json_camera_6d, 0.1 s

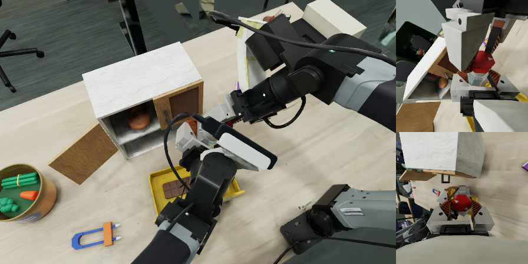R 51 -17 543, -58 35 74, 72 -20 66, 63. L 15 5 596, 2 -64 77, 78 49 39, 63. Camera 659, 0 -46 -89
{"right": {"position": [0.051, -0.017, 0.543], "rotation": [-0.379, -0.915, 0.138, 0.722, -0.199, 0.662], "gripper": 0.063}, "left": {"position": [0.015, 0.005, 0.596], "rotation": [0.625, -0.590, -0.511, 0.781, 0.487, 0.392], "gripper": 0.063}}

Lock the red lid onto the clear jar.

{"right": {"position": [0.049, -0.012, 0.548], "rotation": [-0.374, -0.915, 0.153, 0.730, -0.189, 0.657], "gripper": 0.048}, "left": {"position": [0.015, 0.005, 0.596], "rotation": [0.625, -0.590, -0.510, 0.780, 0.488, 0.391], "gripper": 0.048}}
